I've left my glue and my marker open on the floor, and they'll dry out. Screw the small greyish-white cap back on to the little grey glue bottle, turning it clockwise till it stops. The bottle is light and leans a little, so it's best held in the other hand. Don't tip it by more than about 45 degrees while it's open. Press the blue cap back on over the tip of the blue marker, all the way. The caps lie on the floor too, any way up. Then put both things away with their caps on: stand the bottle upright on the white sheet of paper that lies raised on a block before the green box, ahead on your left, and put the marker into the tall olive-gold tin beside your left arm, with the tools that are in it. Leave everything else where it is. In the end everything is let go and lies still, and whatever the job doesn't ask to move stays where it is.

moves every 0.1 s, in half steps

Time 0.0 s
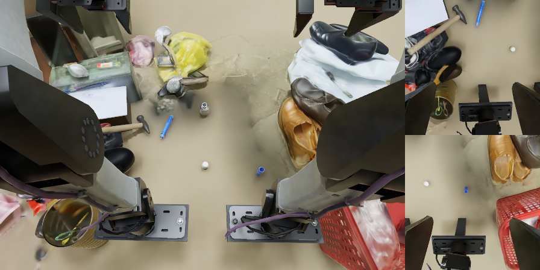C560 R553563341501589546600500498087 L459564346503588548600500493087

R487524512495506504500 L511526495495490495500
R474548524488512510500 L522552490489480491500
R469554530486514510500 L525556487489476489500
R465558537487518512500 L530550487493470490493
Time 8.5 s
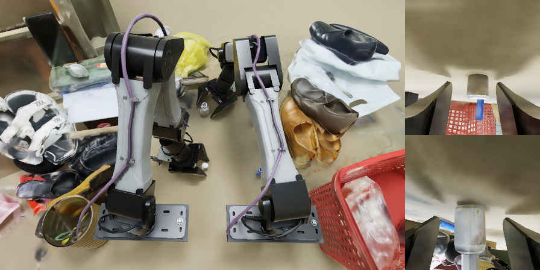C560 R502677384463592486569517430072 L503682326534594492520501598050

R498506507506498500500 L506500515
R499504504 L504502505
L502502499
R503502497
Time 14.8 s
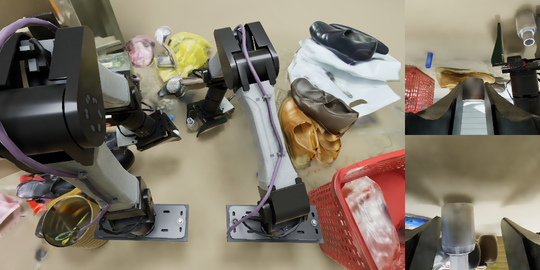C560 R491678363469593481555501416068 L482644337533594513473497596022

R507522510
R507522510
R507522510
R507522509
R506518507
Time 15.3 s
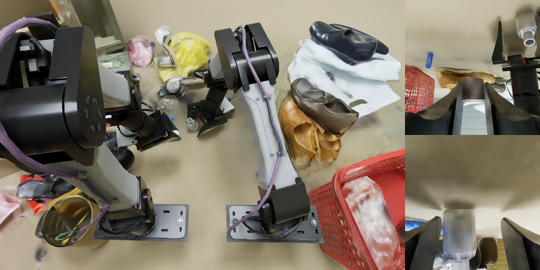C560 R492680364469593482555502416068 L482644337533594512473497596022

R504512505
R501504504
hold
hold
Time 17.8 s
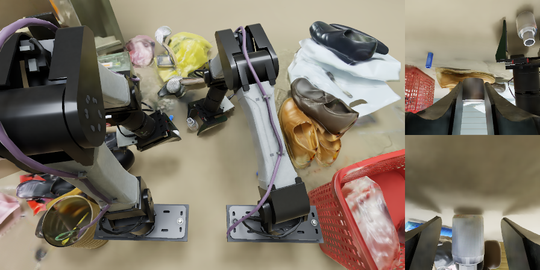C560 R492680367469594485554505416068 L482644337533594512473497596023

R497490503
R497490505
R497492505
R498496501
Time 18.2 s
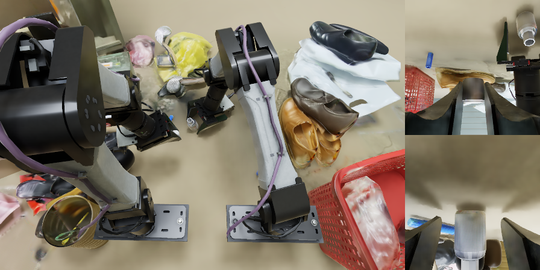C560 R492679367468594486554506416068 L482644337533594512473497596023

hold
hold
hold
R499502498498500501460
R500502500498500501460
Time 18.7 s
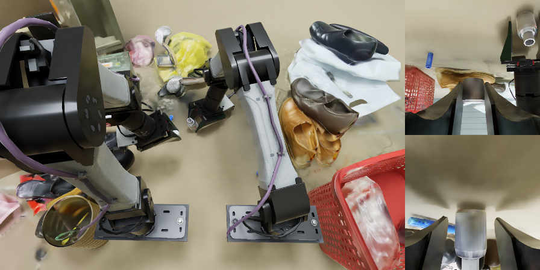C560 R491679367468594485554506416043 L482644337533594512473497596023

R499502498498500499460
R499502498498498499467
R500502500498500499468
R502502499498500499468
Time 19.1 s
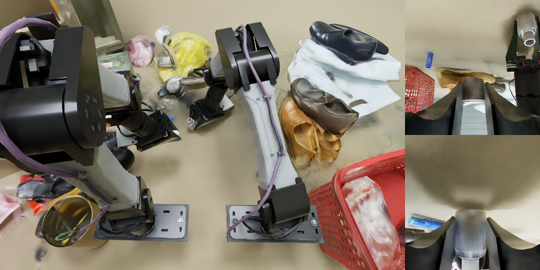C560 R491679367468593486554506416033 L482644337533594512473497596023

R496474493496502501490 L488486503500494500490
R489446484495504504490 L478472504498488501490
R486422479493506506490 L471462506499486502490
R467416464491510511490 L470456511499484502490
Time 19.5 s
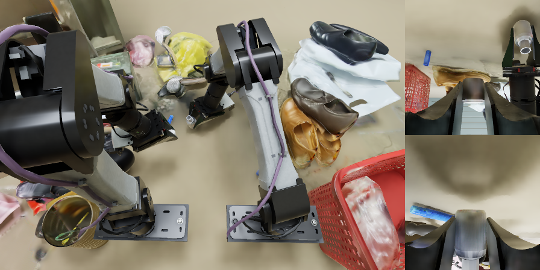C560 R491673367466593486552506415033 L479641336532594513468498595023

R449426450489512513490 L466454514499484502490
R437444430483512515490 L465454514497482503490
R445466439485510513490 L472464510497486503490
R444466449489512513490 L474466510497486503490
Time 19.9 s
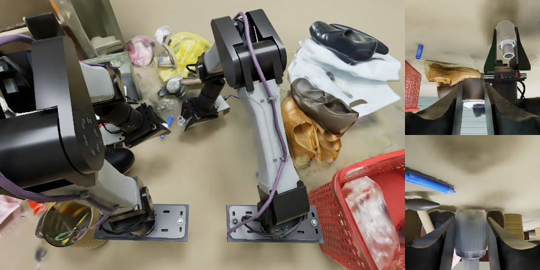C560 R484665357461590480548501412033 L475636337532594515461498592023

R442458456492516515490 L472466510495486504490
R436450456494518516490 L467462516495482505490
R439454467497514518490 L471466516497484505490
R445456476498512515490 L474474520497486505490
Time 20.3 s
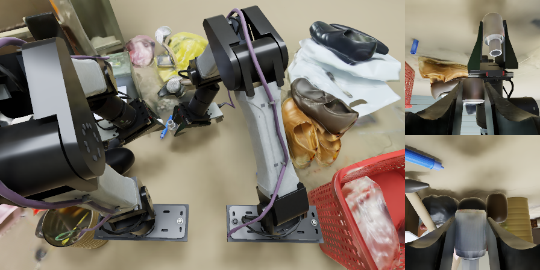C560 R476659350455587478543499410033 L471631338531594516457499590023

R456462483499510513490 L479482522497488505490
R464464483499510511490 L478486527498488507490
R467466484501508510490 L480490526497488505490
R469470486501506510490 L482494524495490505490
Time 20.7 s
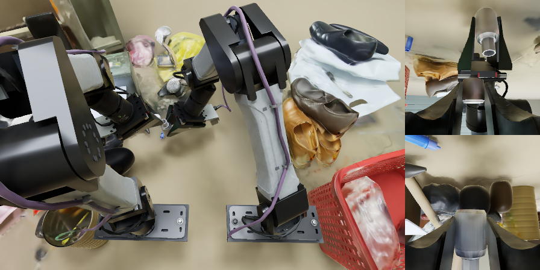C560 R472654347452585479539499408033 L470629341530594517454498589023

R474474489501504510490 L483498521495490505490
R476478490500504508490 L483500519495490505490
R478480489502502508490 L484502517495492504490
R478480489502502508490 L485500519495492504490
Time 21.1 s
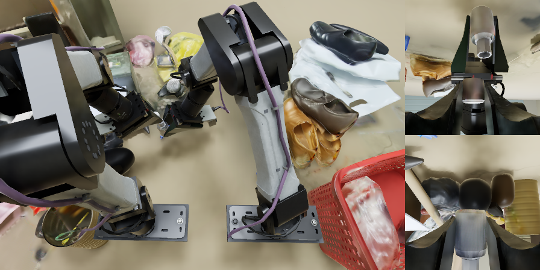C560 R470652346451584479537498407033 L469628342529594518453498588023

R476478488502502508490 L483500521495492504490
R479482491502502508490 L485500519495492504490
R484486494504500507490 L485502514495492504490
R487490497504500507490 L487504512495492505490
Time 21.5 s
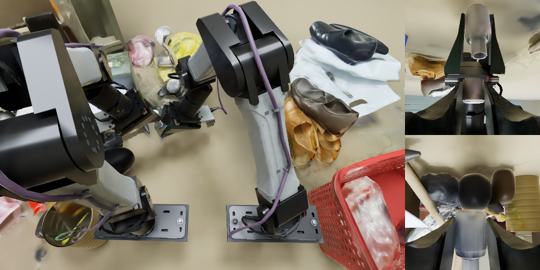C560 R469650345450584479536498407033 L469628343529594517452499588023

R489492499504500505490 L486504510495492505490
R489492499504500505490 L486504510495492505490
R489492499504500505490 L488504510497494503490
R491492498504498505490 L490502509497496503490
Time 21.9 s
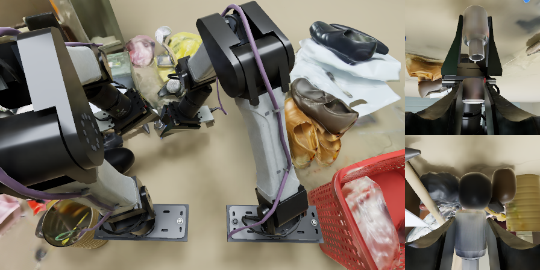C560 R468650345449583479536499407033 L468628344528594517451499587023

R494494500 L493502506
R496496501 L495500504
hold
hold
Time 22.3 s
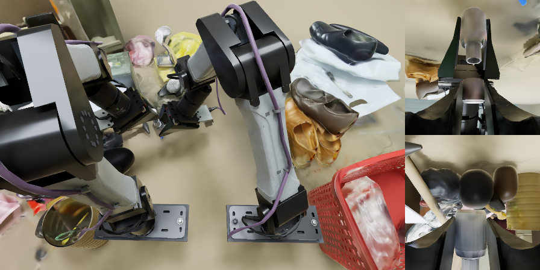C560 R467649345448583480536500407033 L467628344527595516450499587023

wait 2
L502508501
L503516503500500500490
L503528503
L502538506
L502548506
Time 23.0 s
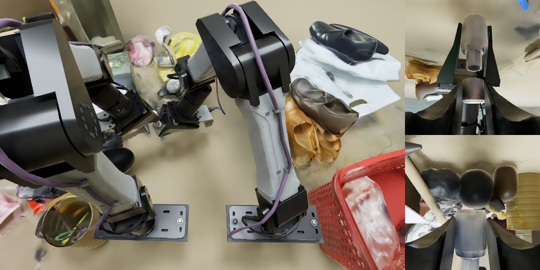C560 R467649345448583480536500407033 L467632344528595514449502586023

L503552503
L503540503
R499494502501500502490 L502536499502518501490
R495490505501502504490 L499532498503532503490
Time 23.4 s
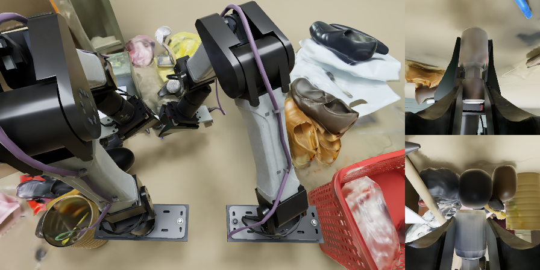C560 R467649344448583479537500407033 L467637344529595513451503587023

R495488505 L499528498503532503490
R495488505502500506490 L499516498503542503490
R491484507502500508490 L497514497504550505490
R491482507502500508490 L496512499504558505490
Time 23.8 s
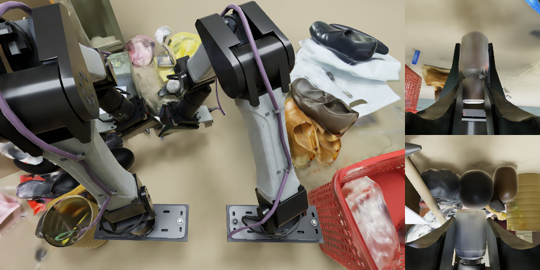C560 R467650345448583480536500407033 L468638345531595508468503595023

R493482504500500508490 L497512497504562505490
R493484504500498508490 L497512497504564505490
R494484502500498506490 L497512497504564505490
R494484502500498506490 L495512497505566505490
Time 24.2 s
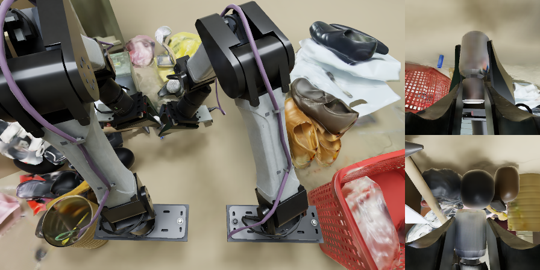C560 R467650345448583481536501407033 L468638345534594499493503600023

R494484502500498506490 L496514499506566507490
R494484502500498506490 L496514499506568507490
R494484502500498506490 L494514502507568509490
R494484502500498506490 L494514502506568507490
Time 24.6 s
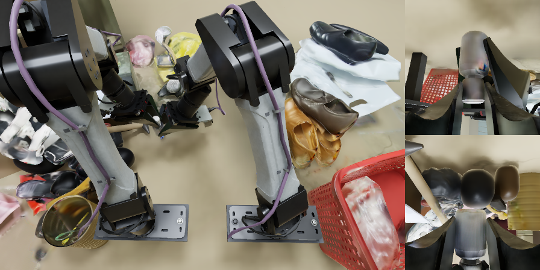C560 R467649345447583481536501407033 L468638344534594491518503598023

R494486502 L497514503508568506490
R496488501 L495516504508568506490
R496492501 L495518504508568506490
R498494499 L497518503507568504490
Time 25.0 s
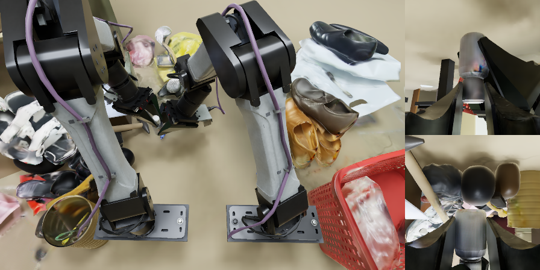C560 R466648345446582480536502407033 L468638344529594482549501587023

R498496499 L497518505505568505490
L497520505505566505490
L500520506507566502490
L500520506507566502490
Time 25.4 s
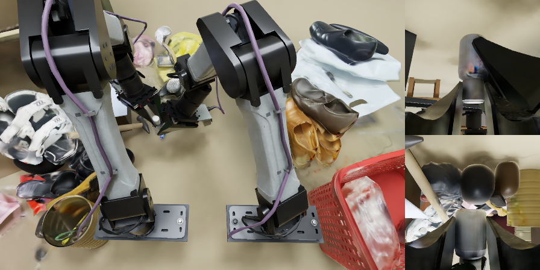C560 R466648345445581480537502407033 L468638343522594475572501569023

L500520508506566500490
L500520508506568500490
L503520510506568500490
L503520510506552500490
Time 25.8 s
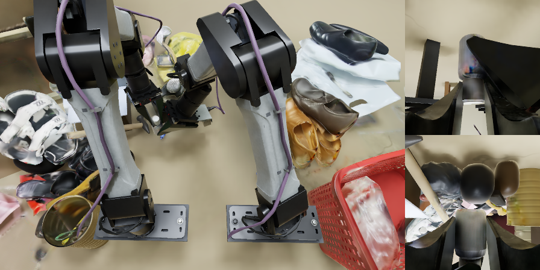C560 R466648345445581480537501407033 L468638343514594470589501546023

L503522510506534500490
L503522510506520498490
L503522510506514498490
L503522510506512498490
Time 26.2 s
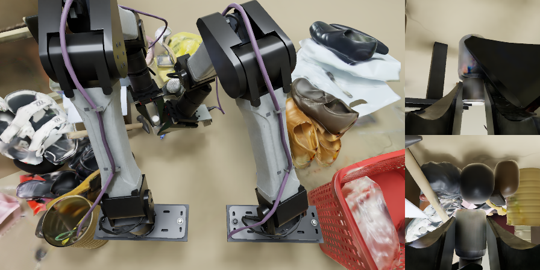C560 R466647345445581480537501407033 L468638343513594469592501540023

L503522510506512500490
L503522510506510500490
L503520510504506501490
R499498504 L502518508
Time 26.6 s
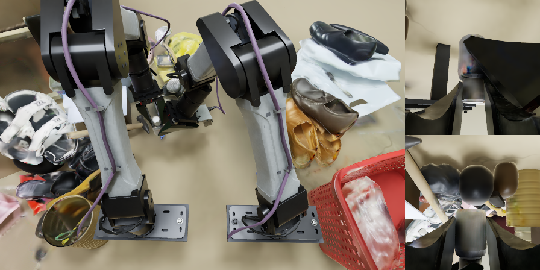C560 R467648345446582480537501407033 L468638343512594469593500536023

R497498503 L500516508
R497498503 L500516508
R497496503 L500516508
R497496503 L500516508
R497496503 L500516508
R497496503 L500516508
R497498503 L500516508
R497496503 L500516508
R497498503 L500516508
R497498503 L500516508
R502506499499500498490 L501510504
R508514498498502494490 L502506501502500499490
R508512498 L502506501502500499514
R506512498 L502506501502500499510
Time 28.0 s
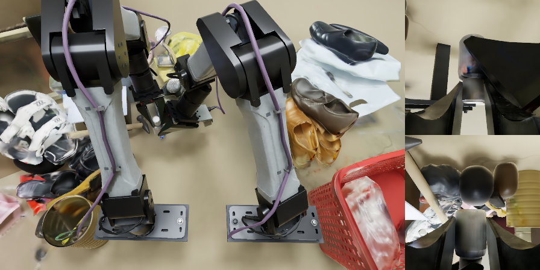C560 R467648345446582480536501407033 L468638343511594468594501535028

R506512498 L503508503502500499508
R505514496 L509506504
R507514496 L509506504
R507514496 L509506504
R507514496 L509492504
R507514496 L509480504
R507514496 L509472504
R507512496 L509464504
R507512496 L509460504
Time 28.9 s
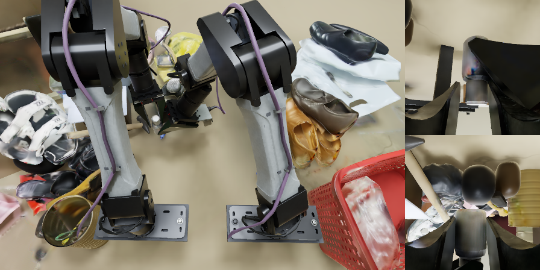C560 R467648345446582480536501407033 L467638343510595469594502534031

R507512494 L509462502502482499500
R509512493 L510462497503464503500
R507512494 L509462495504450505505
R506510492 L507462496506440507505
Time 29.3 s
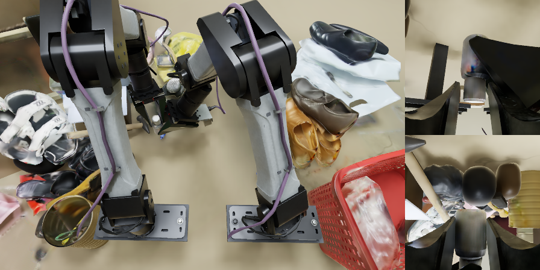C560 R467648346446582481535501406033 L468638343510595470590505544033

R506510492 L507462496508434508500
R506510492 L506462500508432508500
R507510494 L504460501509432510500
R507510494 L503462503509432510500
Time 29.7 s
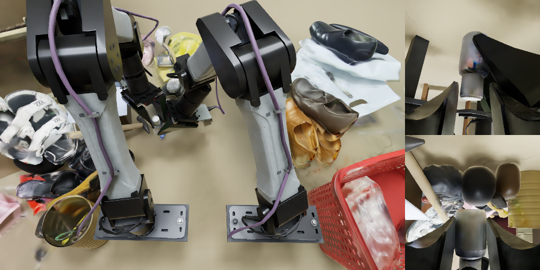C560 R466648345446582481536501407033 L469637343513596475574508567035

R507510496 L501462502510432512500
R507508496 L498462501510430512500
R507508496 L496462499510430512500
R507508496 L496462499507430510500
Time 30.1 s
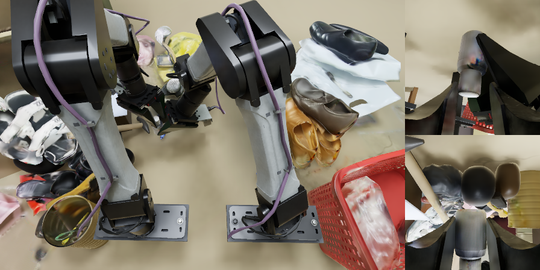C560 R466648345446582481536501407033 L469637344513598483551508585035

R507508496 L495464497505432511500
R507508496 L495466495505432511500
R505508496 L493466491505432511500
R504506499 L490466493506430513500
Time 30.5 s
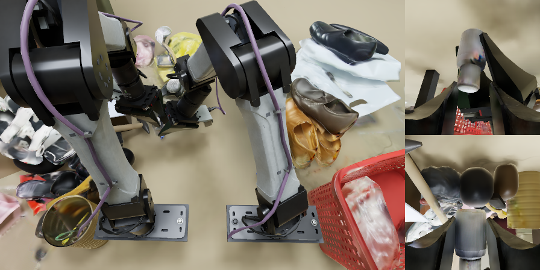C560 R467649345447583480536500407033 L470636345512599489525508596035

R502504501 L488466493506430513505
L488470493504430513505
L486470494504430513500
L484472494504430515500
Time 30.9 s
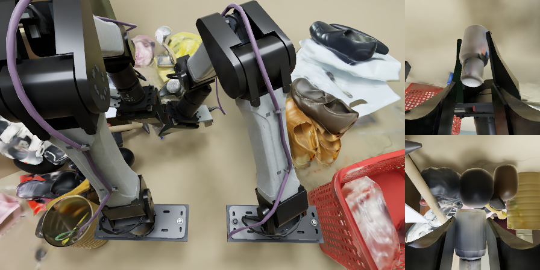C560 R467649345448583480536500407033 L470635345511599493499508600040

L482472497507432517500
L481472497507432519500
L483472499507432519500
L484474496505432519500
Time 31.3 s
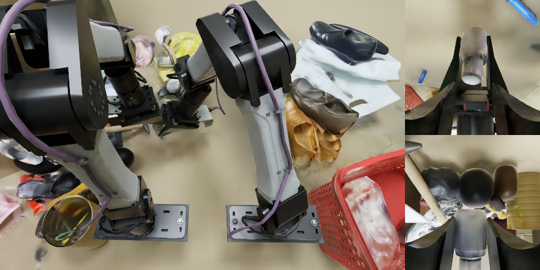C560 R467649345448583480536500407033 L469634346507600498466504594040

L485476492504450515500
L485478490501466512500
L484480488501478510500
L486480487500486508500
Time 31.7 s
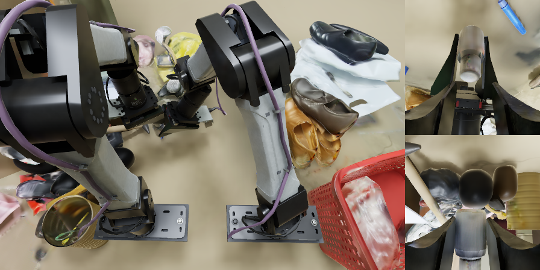C560 R467649344448583480536500407033 L469634346504600499453502588040

L487480485502490508500
L489478484502492506500
L492480486500494506500
L494488487
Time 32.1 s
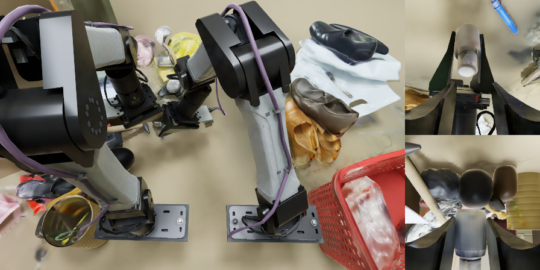C560 R467649344448583480536500407033 L467631346501600503449498586040

L496498485494498502500
L499500488
L500498492
L500498494
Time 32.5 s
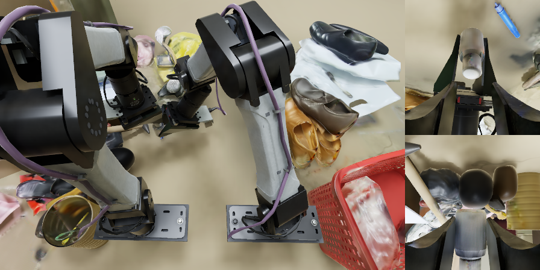C560 R467649344448583480536500407033 L467631345500600500449500586040

hold
hold
hold
hold
L500514500
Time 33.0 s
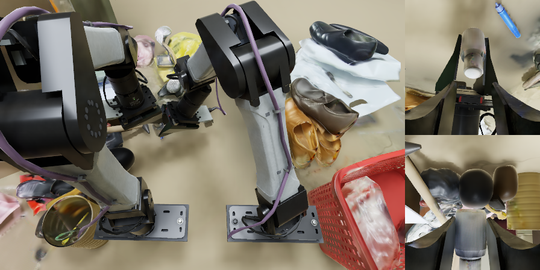C560 R467649345448583480536500407033 L467631344500600500449500586040

L500524500
L501528502
L501528510
L499528517
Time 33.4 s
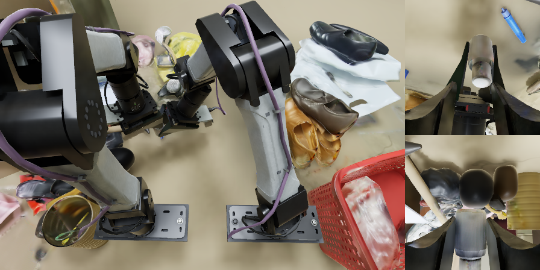C560 R467649345448583480536500407033 L467633342501600498449502586040

L499530517
L499532517
L499528517
R498494501 L499526517502502499495
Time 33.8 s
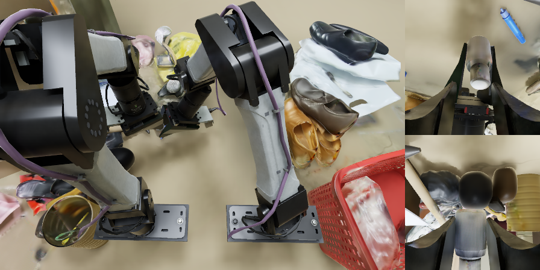C560 R467650344448583480536499407033 L467635342501600499449501586039

R498492501 L498522515502502499495
R498492501 L500518515502502499494
R498494501 L499516513502502499494
R498494501 L499516513502502499494
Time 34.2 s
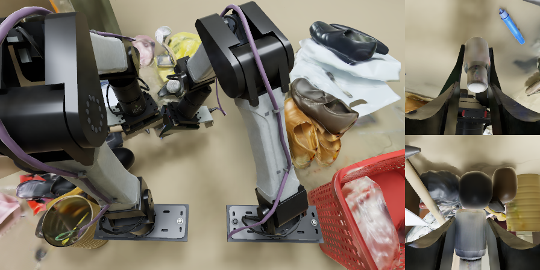C560 R467650344448583480536499407033 L467636343500600500449501586031

R498494501 L501514510502500499494
R498494501 L502508506502502499494
R498494501 L501504504502502499494
R498494501 L501500502500500500494
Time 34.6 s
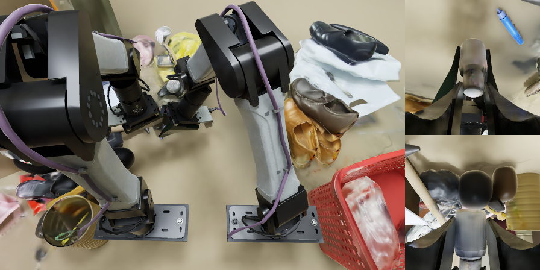C560 R467650344448583479536499407033 L467638344500600501449500586023

R498496501 L500500500499500498494
R498496501 L502500499498500499494
R499496502 L502500499498500499495
R501496502 L502500499498500499495
R501496502 L500500500498516501507
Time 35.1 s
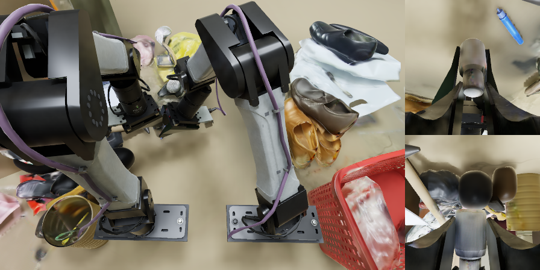C560 R467650344448583479536499407033 L467638344501600500450500586023

R498496501 L500502500498532501500
R498494501 L500500500500576500500
R498494501 L500500500500614500500
R496492501 L500498500500644500500
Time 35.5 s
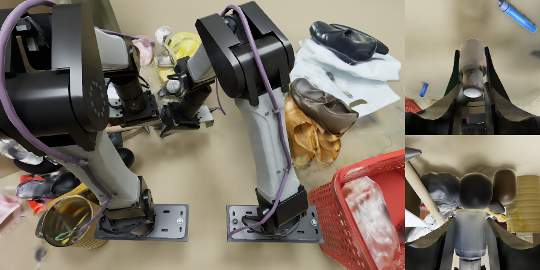C560 R468650345449584480536499407033 L468638345501600500474500597023

R496492499 L500498500500658500500
R495492497 L498498499500666500500
R495494497 L496498499501668502500
R495494497 L496496499503674503500
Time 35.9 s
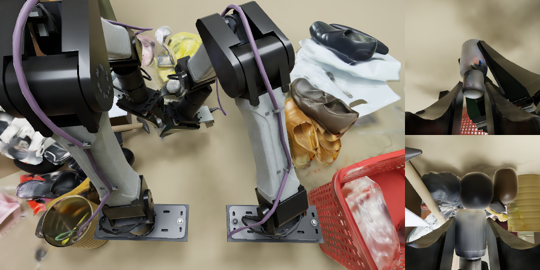C560 R468650345449583480535499406033 L469639344502600499555500583023

R496494499 L498496499503676503500
R498496499 L496496499503628503500
L496496499501582502500
L494496502501542502500
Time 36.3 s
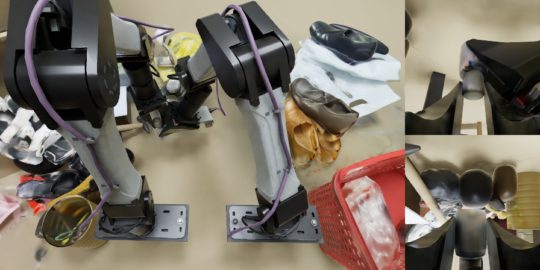C560 R467649344448583479535499406033 L469639343501600499591499541023

L497496503501522502500
L496496501499516502500
L496496501499512502500
L496498501499508502500
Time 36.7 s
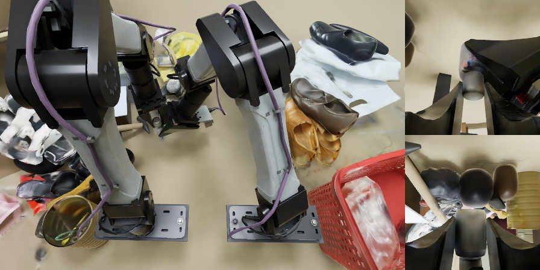C560 R467649345447583479536499407033 L469638343502600499594499533023

hold
R502504499
hold
hold
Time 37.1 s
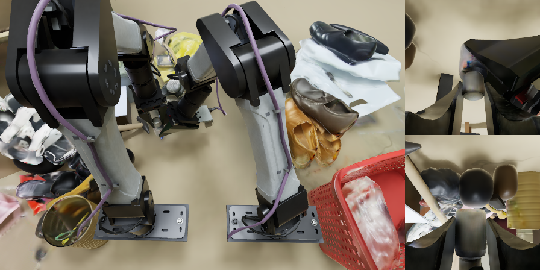C560 R467649345447582480536500407033 L469638343502600498595499531023

hold
R502502499502500499520 L498498501501498504490
R502502499502500499520
R502502499500500500518
R502510501 L504498501
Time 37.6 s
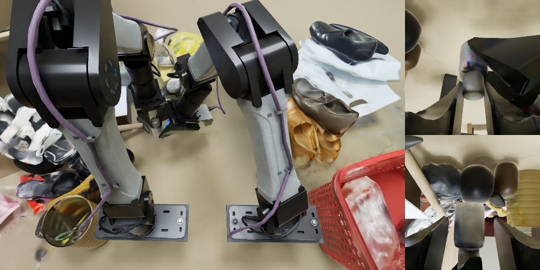C560 R467647345446582481536502407052 L467638343498600498595502530022

R504516499 L507498502
R504516499 L509498502501496496490
R504514499 L509498502
R533518507498496494500 L487486497
R561522516498490494500 L465472493501498496490
R585524520500486494500 L445460488
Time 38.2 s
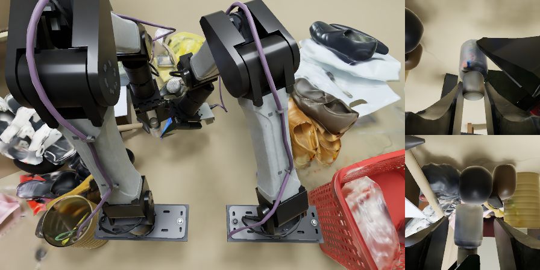C560 R470648346446582481539504408052 L465638342498600497595502532022

R577524516496488493500 L449460489
R580524490495480491500 L445460505505502495490
R583526470497470488500 L441464519505504495490
R594528459496464487500 L430466530505504495490
